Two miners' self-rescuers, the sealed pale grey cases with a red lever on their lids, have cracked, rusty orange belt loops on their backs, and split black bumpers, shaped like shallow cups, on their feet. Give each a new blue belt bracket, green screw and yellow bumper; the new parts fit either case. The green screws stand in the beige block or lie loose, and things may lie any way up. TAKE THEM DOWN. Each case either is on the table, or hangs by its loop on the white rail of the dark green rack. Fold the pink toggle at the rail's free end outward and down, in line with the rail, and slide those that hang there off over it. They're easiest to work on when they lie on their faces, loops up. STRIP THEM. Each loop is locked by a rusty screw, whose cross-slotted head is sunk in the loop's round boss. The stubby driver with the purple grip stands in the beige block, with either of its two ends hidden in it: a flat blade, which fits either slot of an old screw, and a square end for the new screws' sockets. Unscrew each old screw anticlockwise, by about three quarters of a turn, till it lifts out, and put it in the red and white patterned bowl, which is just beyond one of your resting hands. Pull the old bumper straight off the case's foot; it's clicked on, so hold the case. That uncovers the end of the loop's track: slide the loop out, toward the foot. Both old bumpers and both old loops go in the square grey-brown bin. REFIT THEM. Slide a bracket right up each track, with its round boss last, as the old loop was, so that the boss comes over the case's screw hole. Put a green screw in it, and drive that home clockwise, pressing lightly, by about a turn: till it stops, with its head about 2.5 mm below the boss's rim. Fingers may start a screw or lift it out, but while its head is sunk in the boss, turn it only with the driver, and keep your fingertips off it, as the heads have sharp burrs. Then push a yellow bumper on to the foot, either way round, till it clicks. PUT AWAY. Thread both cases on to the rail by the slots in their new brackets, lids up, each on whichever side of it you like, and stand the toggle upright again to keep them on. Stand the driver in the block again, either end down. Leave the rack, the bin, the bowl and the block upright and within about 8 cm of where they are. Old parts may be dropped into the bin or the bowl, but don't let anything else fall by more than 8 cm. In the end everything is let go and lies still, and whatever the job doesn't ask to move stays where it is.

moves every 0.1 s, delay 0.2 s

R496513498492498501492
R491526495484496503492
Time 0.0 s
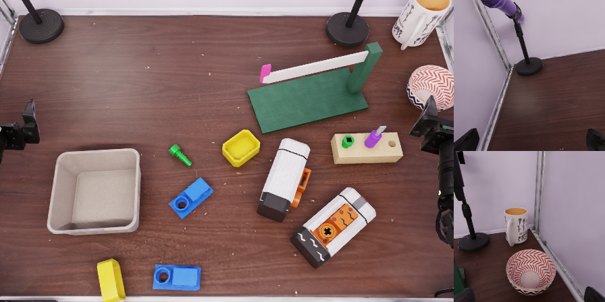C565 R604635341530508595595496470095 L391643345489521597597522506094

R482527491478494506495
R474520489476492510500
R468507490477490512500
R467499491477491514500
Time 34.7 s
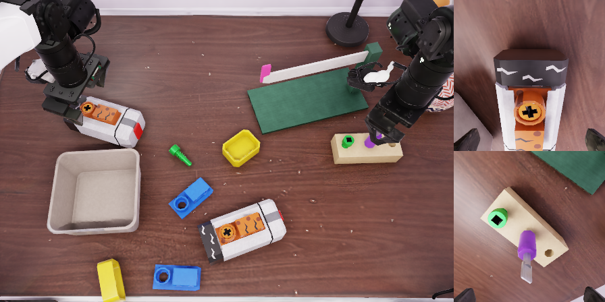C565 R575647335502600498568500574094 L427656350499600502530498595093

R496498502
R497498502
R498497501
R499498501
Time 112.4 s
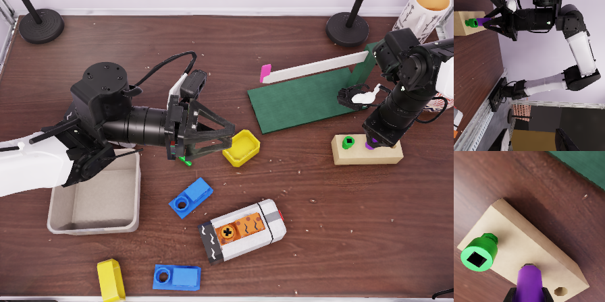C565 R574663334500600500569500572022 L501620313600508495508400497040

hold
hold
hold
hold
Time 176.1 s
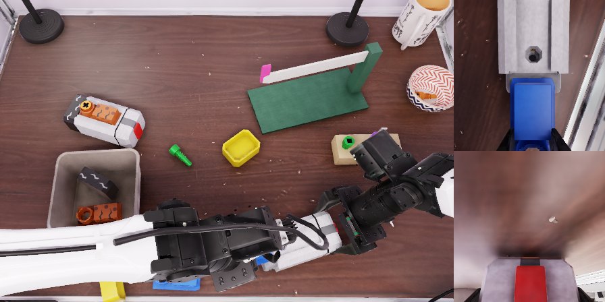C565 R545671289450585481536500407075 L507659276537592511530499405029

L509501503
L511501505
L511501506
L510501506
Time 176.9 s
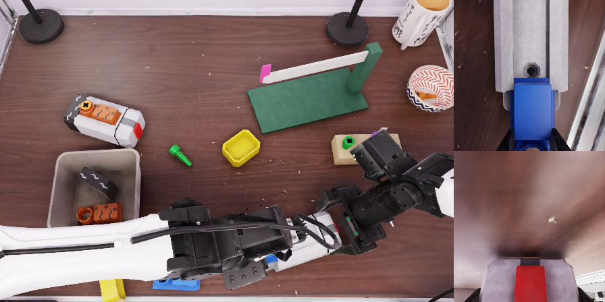C565 R545671288450585481536500407075 L512660277538592511530499405029

L501501504
L501500504
L501501504
L499500504
L498500503
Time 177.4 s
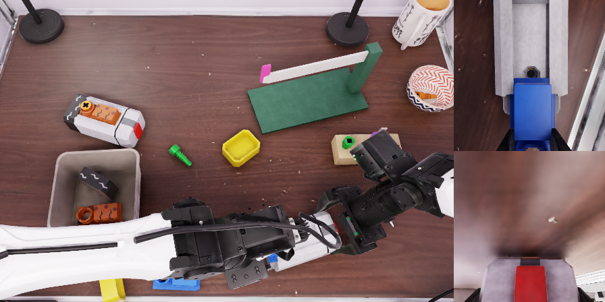C565 R545671288450585481536500407075 L512661277538592511530499405029

L497501502
L497501501
L497501501
L497501500
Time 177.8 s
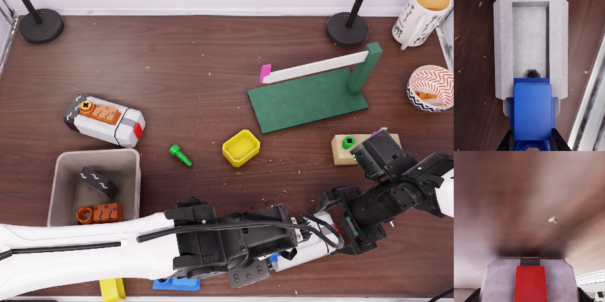C565 R545671288450585481536500407075 L513660277538592511530500405029

L498501500
L498501500
L498500500
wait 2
L500500501
L501500501
L504500502500499499490
L507500503
L510501504
L513502505
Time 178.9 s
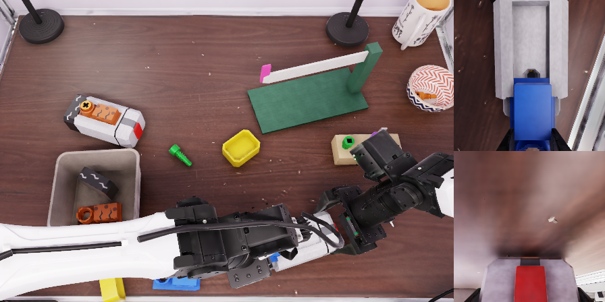C565 R545671288450585481536500407075 L513660277537592511530500405029

L517502506
L519502507
L522502508
L523502508
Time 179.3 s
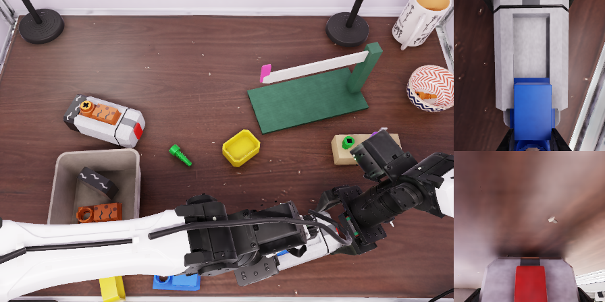C565 R545671288450585481536500407075 L517661279537592511530500405029

L523501508
L522501507
L520501506
L517501506
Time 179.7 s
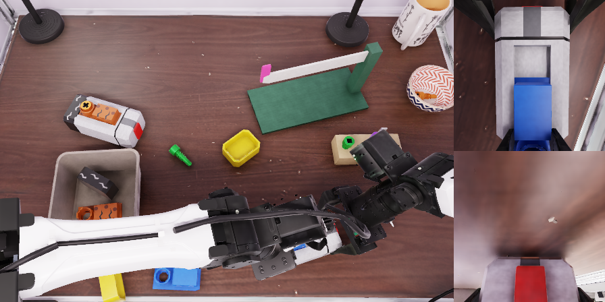C565 R545671288450585481536500407075 L523661281537592512531500405029

L515501505
L513500505
L512500504500500498490
L510500503
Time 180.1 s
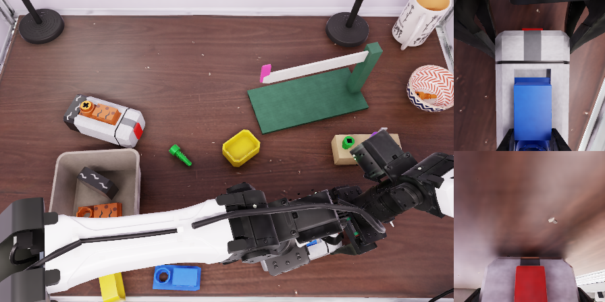C565 R545671289450585481536500407075 L528661283537592512531500405029

L507500502
L506500501
L505500501
L505500501
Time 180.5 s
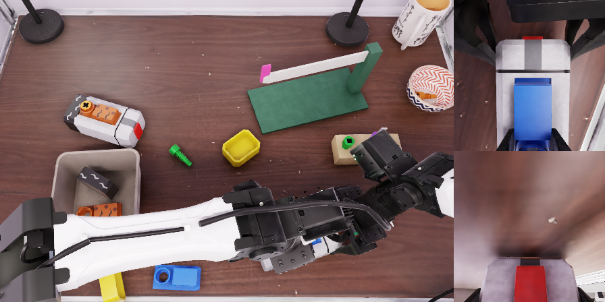C565 R545671289450585481536500407075 L529661283536592512531500405029

L505500501
L505500501
L505500501
L505500501
L505500501
L505500501
L505500501
L505500501
L505500501
R499500500500499500521 L505499501501500498540
R499500500500499500521 L505499501501500498540
R500500499499499500520 L504500501501500498540
R502501499 L496495499500500500529
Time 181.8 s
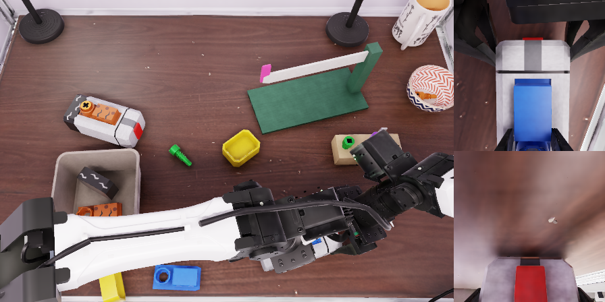C565 R545671288450584480536500407093 L531662284538592512531499405066

R508497497499498498500 L490486497500500502525
R512492495497497497500 L485483495499500503514
R519482496497497496500 L479472492500501504500
R524472501498498496500 L474461489500502504500
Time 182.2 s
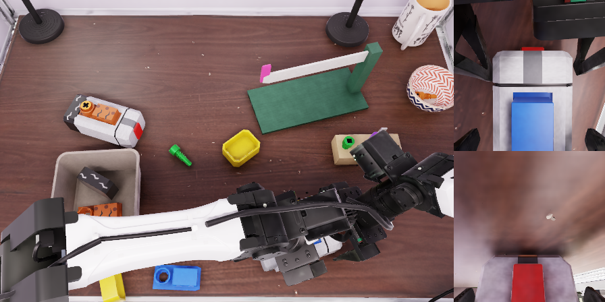C565 R546671287451584478538498408094 L532663284539591512531499405093

R528468512502499491500 L466450493501504505500
R533469519505498485500 L460441498502507504500
R534475538511495472500 L443443513503512507500
R536479554515493460500 L428452525504516511500
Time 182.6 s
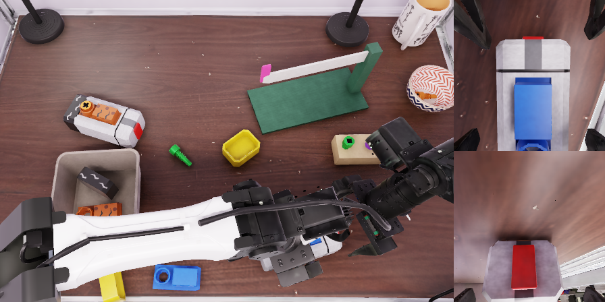C565 R551662291453586479538498408094 L528657283537592511529500404093

R533482569519491453500 L413463536503518515500
R532484574520490449500 L407470538502520517500
R527485569520490452500 L407473534501521516500
R525483567520491456500 L409473530499523514500
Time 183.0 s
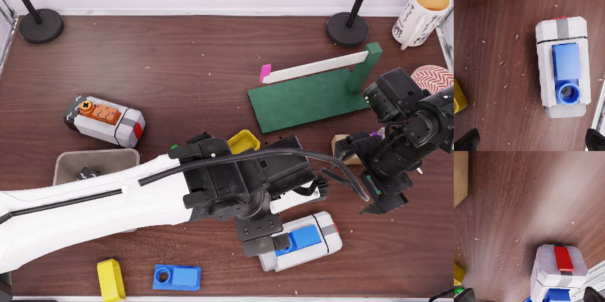C565 R555654312483598494544502410094 L510644297533594511518505402093

R522486554516494465500 L413477529498523511500
R519489543513496473500 L416480529498523508500
R516494525508498482500 L417490528498523506500
R512496513505498488500 L419496526497523505500
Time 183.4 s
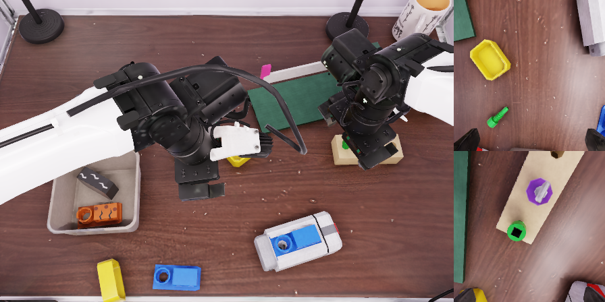C565 R556650330512599510550502414094 L487638314527596509504508400093

R509497507503499492500 L422504525497523503500
R508497506503499493500 L425510525497523502500
R507497506503499493500 L426518522495523501500
R507498506503499493500 L428524522495523501500
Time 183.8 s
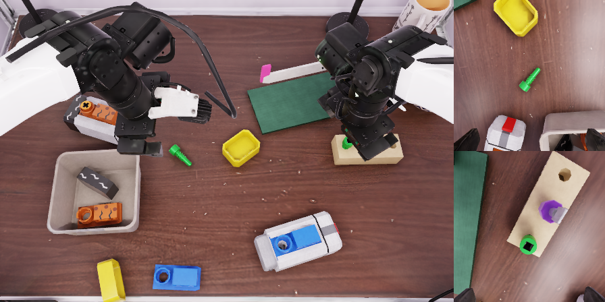C565 R557650332516598511551502414094 L463641331525597506491508401093

R507498506503499493500 L430531521492522501500
R506498505503499493500 L431539519490521501500
R505498504502499494500 L440535517490517500500
R503499502502499495500 L448524516492514499500
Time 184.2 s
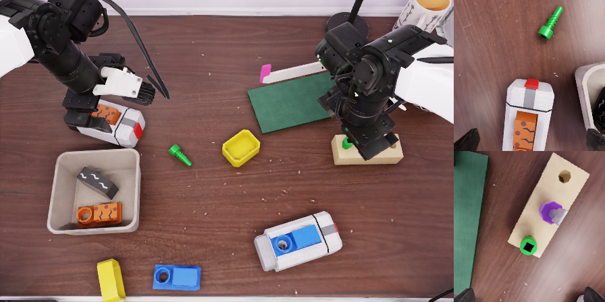C565 R558649333518598512551501414094 L439650345525597501478507403093

R501499501501499497500 L466511507493510499500
L479504500493506499500
L494499487492505499500
L500496481492504499500
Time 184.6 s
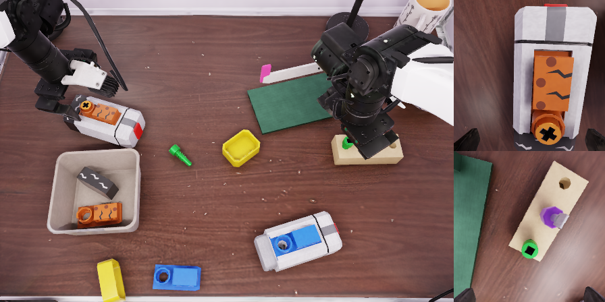C565 R558649333521597513552501415094 L423659356524597499472506404093

L502494478491503499500
L502494478491502499500
L502494479491502499500
L502495479492501499500
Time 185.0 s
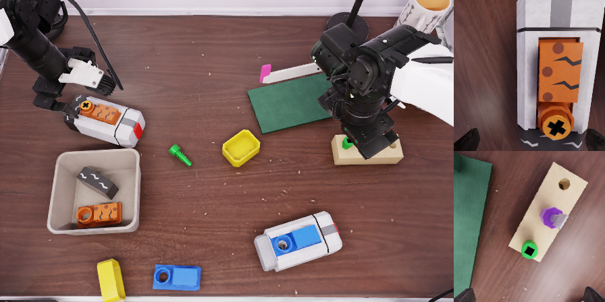C565 R558649333522597514552500415094 L422659357525597499470506405093

L501496480492501500500
L500497484493501500500
L500497487495501500500
L500497491
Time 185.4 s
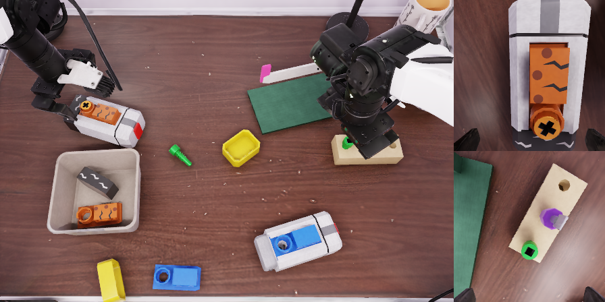C565 R558649333522597514552500415094 L423658354525597494470502405093

L501497496
L501498499
L501498500
L501498500
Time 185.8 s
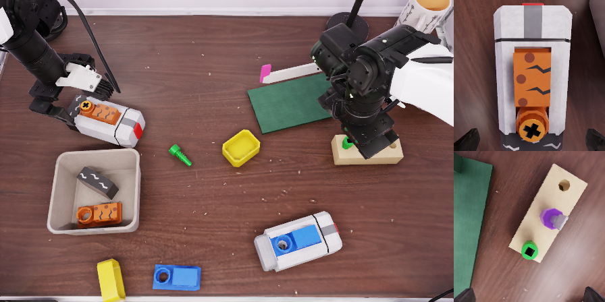C565 R558649333522597514552500415094 L423658352525596491469499405093

L501498500
L501498500
L501498500
L500498500
L500498501
L501498501
L501498502
L501498502
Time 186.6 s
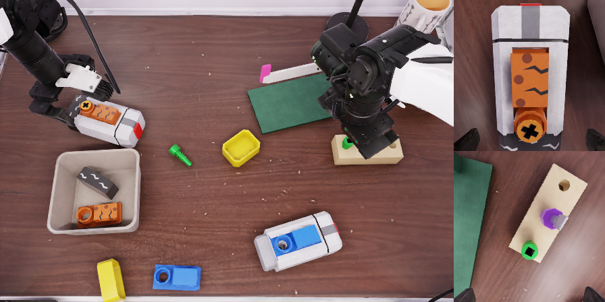C565 R558649333522597514552500415094 L423658351525596490469499405093

hold
hold
hold
R500503503500499501460 L502503503502500500500
R500507506500498503460 L505506505
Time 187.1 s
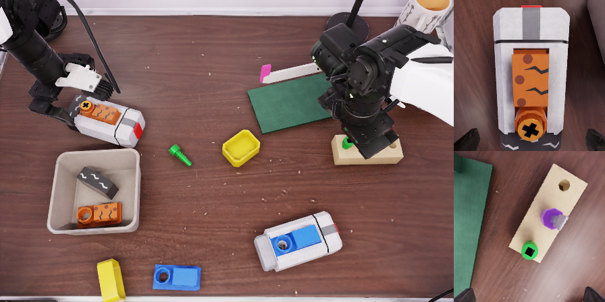C565 R558649333522597514552500415094 L423658351525596491469499405093

R502515509500498504468 L507514505503500500500
R504523512500499504492 L508520505
R507532509499500504495 L508529501
R509537507498502503500 L508531501
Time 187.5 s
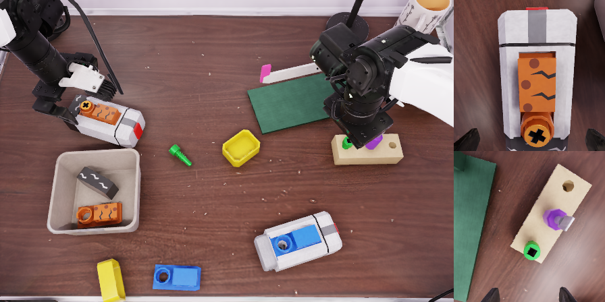C565 R558650335521597515555502416048 L425660352526596493467502405093

R508534502498502502500 L507531499500498500500
R506528501498501502500 L506528499499498500500
R505520499 L504521499498498500500
R505515498498501502500 L502517498497498500500
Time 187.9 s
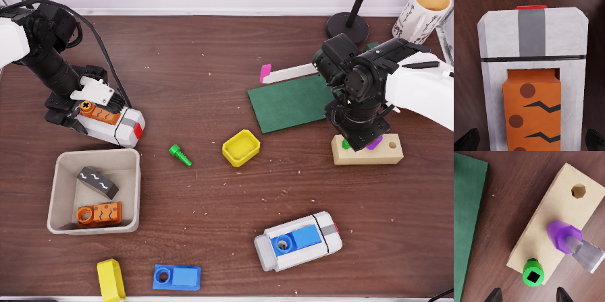C565 R561659336522597513554499416047 L427668351526596493466502406093

R505511497498502502500 L500515497496497500500
R504508497498502502500 L500515495496497501500
R504508497498502502500 L500514495495497501500
R504508496498502502500 L500513496496497501500
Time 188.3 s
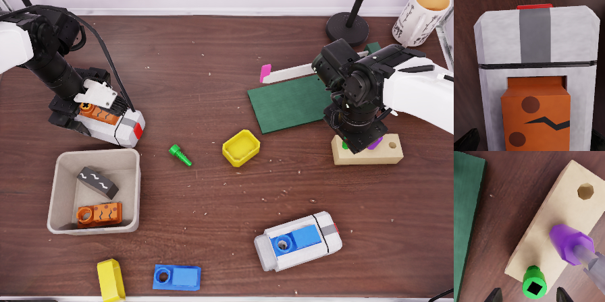C565 R561661336521597513555499416047 L428669351526596494466503406093

R504508497498502502500 L499512497496498501500
R504508496498502502500 L499512497496498500500
R503506497 L499511497496498500500
R501504499 L499511497496498500500
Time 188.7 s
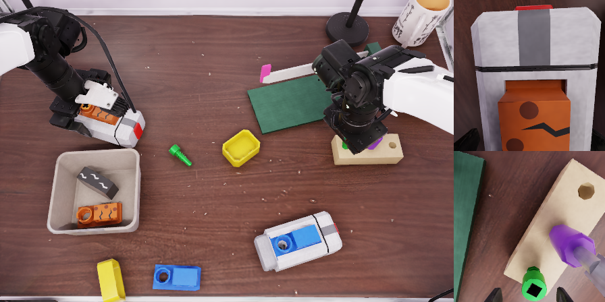C565 R562662336521597512554499416047 L428669351526596494467503406093

L499509497497499500500
L499505499
hold
hold
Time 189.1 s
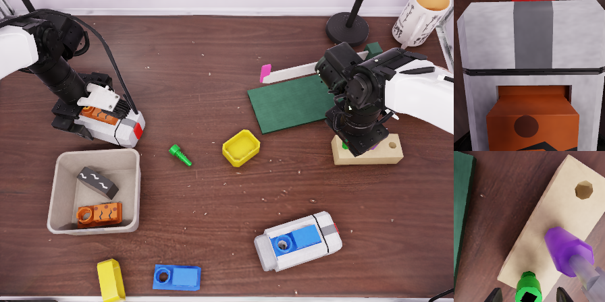C565 R562663335520597512553499415047 L428672350525596491468500405093

hold
R501499499500500499460 L499500500500500500460
R501499499500500499460 L499500500500500500460
R501499499500500499470 L499500500500500500460
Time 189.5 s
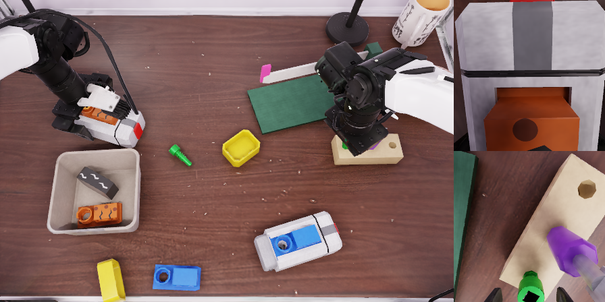C565 R562663335519597512553499415031 L428672350526596491468500405079

R501499499500500499480 L499500500500500500460
R501499499500500499480 L499500500500500500460
R501499499500500499480 L499500500500500500460
hold
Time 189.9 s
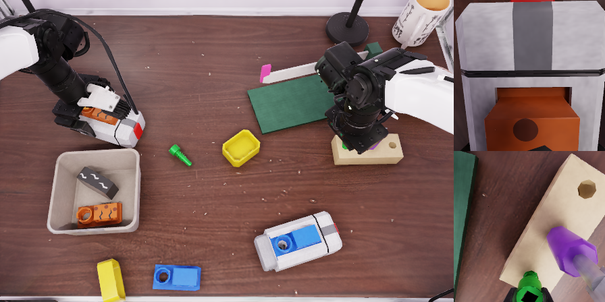C565 R562663335519597512553499415021 L428672350526596491468500405074

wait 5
R501497498499500499490 L500496496499500501490
R503495497 L499491493497500501490
R503489496498500499490 L500479492497499501490
R503483495498500499490 L500467491497499501490
R503475496498500499490 L504445490500496500490
R501469498 L509425494505494499490
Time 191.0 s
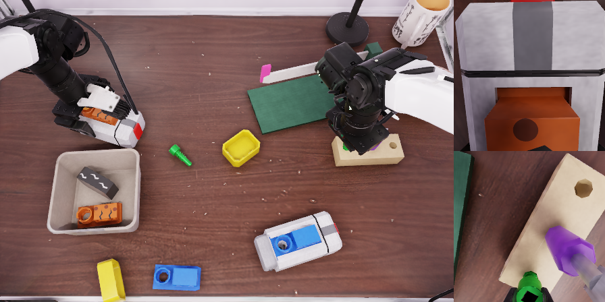C565 R563663334521597509553496415021 L428672349525596488468497405074

R499463502 L516402496513491497490
R499459503 L522382495519490496490
R497463506504500502490 L530378491520486495490
R497469507505500503490 L534384488519483495490
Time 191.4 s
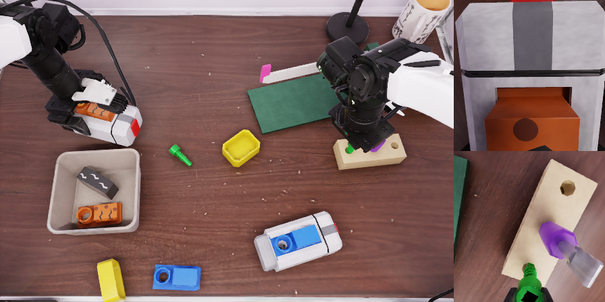C565 R563657333522597506553493416021 L430657347526596491474499403074

R498478505505500503490 L543407481513478496490
R497483506505500503490 L549426476508473496490
R496484507505500503490 L560445470504469496490
R496484507505500503490 L568454467503465495490
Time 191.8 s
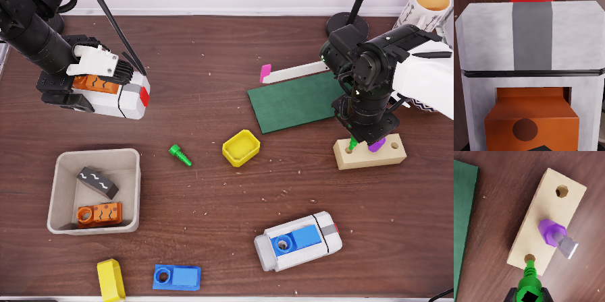C565 R563653333522597507553494416021 L442633342528596507488511401074

R496484507505500503490 L573459464503463494490
R496485507505500503490 L577459465504462492490
R496485508505500503490 L578462469505463489490
R497486507505500503490 L578468473505464488490
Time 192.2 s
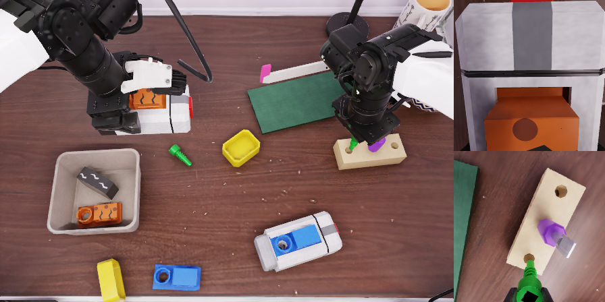C565 R563653333522597507553494416021 L466630327523597506512504401074

R498490504504500502490 L575485480504468488490
R500496501 L572499485503472488490
L565511491504476489490
R500503501 L561516497506479488490
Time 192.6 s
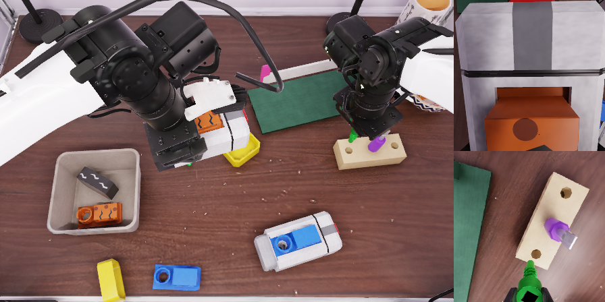C565 R562648335520597512553499415021 L488630314524597509536500407074

R500504501 L553525502508483488490
R500504501 L547536503507486490490
R500504501 L538543505506488492490
R500504501 L536544508506489493490
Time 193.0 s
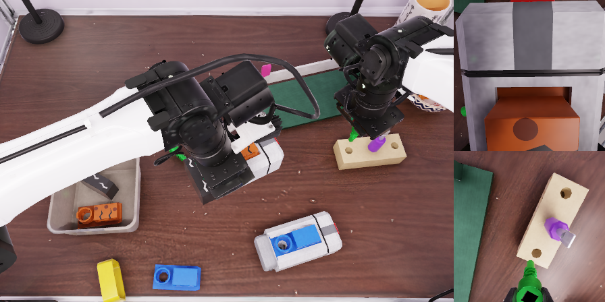C565 R562648335519597512553500415021 L500645307522597509548497413074

R500504501 L531533512507492492490
R500504500 L528522514508494492490
R500504500 L525510515509496491490
R501503499 L522504515510498491490
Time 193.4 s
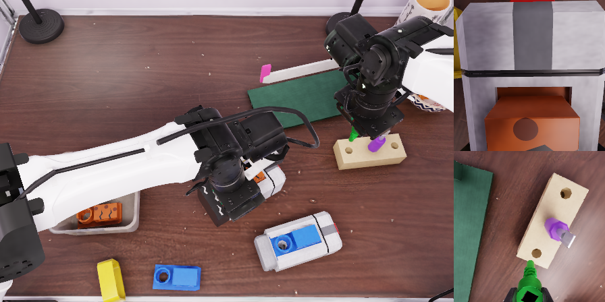C565 R562648335520597512553500415021 L503665305517598506554496416074

R501503499 L519498513510498491490
R501503499 L518494512509499492490
R501503499 L520493512509499492490
R501503499 L519496511508499493490
